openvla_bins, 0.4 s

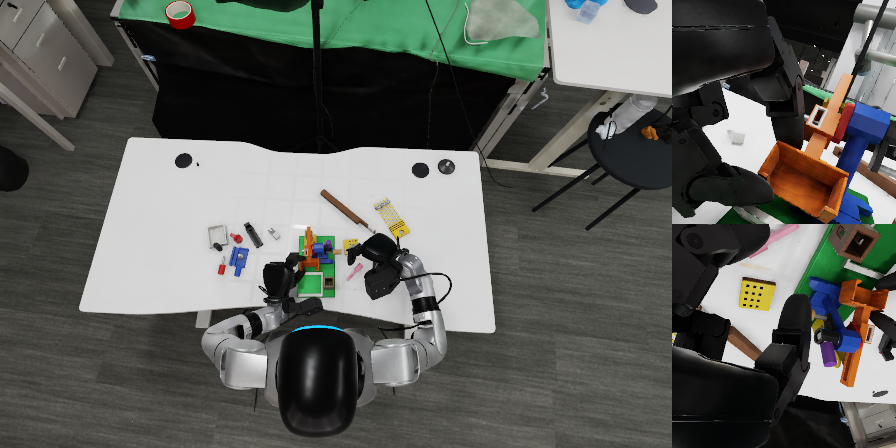R 63 120 1008, -39 53 75, -78 -63 3, 41, tips 2 60 135, 0 111 130, -42 45 65. L -100 118 1073, 36 -33 87, -4 93 36, 27, tips 14 -67 126, 13 -101 131, -36 -43 61. Camera 1091, 0 -36 -93

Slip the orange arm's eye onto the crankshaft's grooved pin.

128 128 128 128 128 128 121 128 128 128 128 128 128 128 128 128 127 127 128 129 128 127 0 128 128 128 128 128 128 128 128 128
